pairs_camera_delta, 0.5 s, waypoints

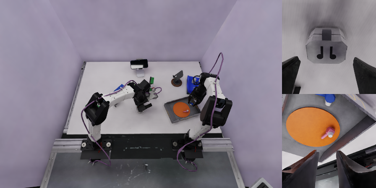R 366 64 949, -1 53 85, 78 54 -33, 29. L -7 85 976, 28 41 87, 35 80 -49, 85. Camera 951, 0 -52 -85

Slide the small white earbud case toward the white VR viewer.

R: grip=+1 | L: position x=+6 y=-2 z=+2 rotation rx=+0.3 ry=+1.2 rz=-0.1 grip=+1
